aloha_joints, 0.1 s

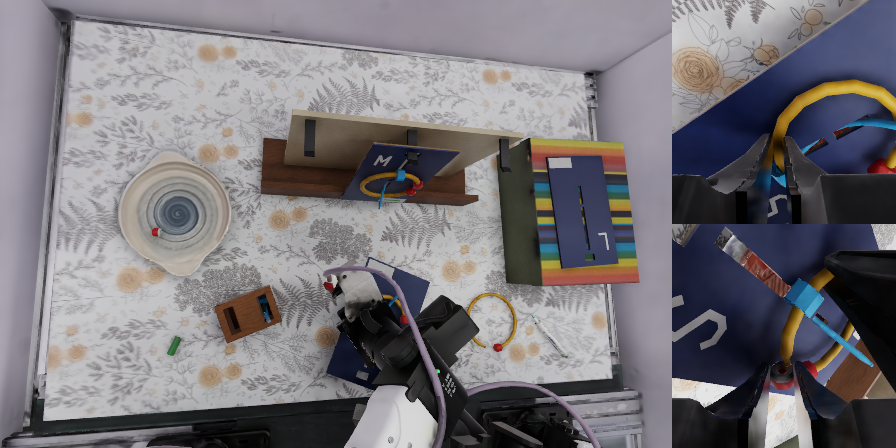R joints 71 85 46 -17 20 -56, 191 -17 80, 51 37 -78, 68 39 63, 14. L joints -52 102 76 -61 -14 -85, 213 47 82, 23 10 -97, 56 -83 4, 7. Camera 315 218 702, 12 -19 -97, -1 -98 19
[-0.906, 1.778, 1.331, -1.060, -0.241, -1.486, 0.08, 1.236, 1.490, 0.797, -0.294, 0.354, -0.979, 0.15]

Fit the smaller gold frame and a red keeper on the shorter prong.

[-0.906, 1.778, 1.331, -1.060, -0.241, -1.486, 0.00, 1.237, 1.488, 0.804, -0.290, 0.353, -0.980, 0.00]
